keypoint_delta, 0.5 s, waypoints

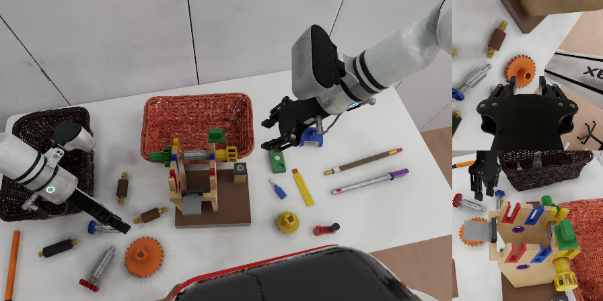R 82 495 285, -53 85 4, 6 -1 100, 41. L -227 647 155, 46 86 -23, 70 -50 -51, 36. Camera 792, 0 89 45, 100 0 0

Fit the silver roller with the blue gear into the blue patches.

R499500500501500504500500495 L494538522410542492445510534
